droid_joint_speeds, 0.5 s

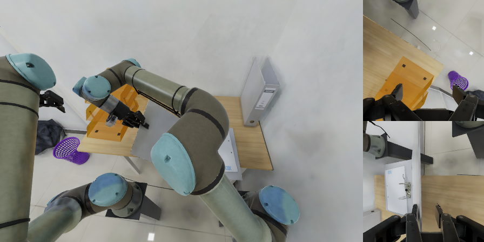R joints 147 -48 49 -58 -108 65, 295 243 219, -2 -60 -80, 3 80 -60, 34. L joints 114 -126 110 -90 -89 -5, 212 553 393, 22 14 -97, -50 86 1, 88. Camera -102 -11 771, 63 9 -77, 9 -100 -5

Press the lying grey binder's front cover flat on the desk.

[0.01, 0.01, 0.03, -0.14, 0.05, -0.02, 0.52, 0.00, 0.00, 0.00, 0.00, 0.00, 0.00, 0.00]
